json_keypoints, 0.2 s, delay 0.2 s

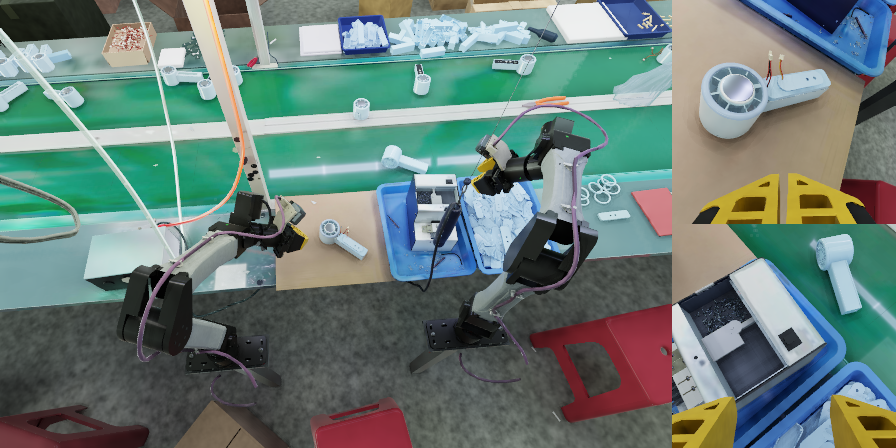R 342 -365 229, 44 53 -73, 79 -61 4, 43. L 257 93 120, 14 -80 -58, -85 -40 35, 0. Camera -171 28 962, 48 -3 -88, -8 -100 -2
{"right": {"points": [288.5, -428.7, 315.8, 316.8, -346.3, 227.5, 366.4, -384.7, 229.9]}, "left": {"points": [240.9, 189.7, 189.6, 248.8, 89.4, 123.5, 265.7, 97.4, 116.4]}}

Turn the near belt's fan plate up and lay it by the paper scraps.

{"right": {"points": [348.4, -419.6, 307.1, 368.2, -330.9, 222.5, 420.6, -367.3, 220.7]}, "left": {"points": [240.9, 189.6, 189.5, 248.6, 89.4, 123.3, 265.5, 97.4, 116.2]}}
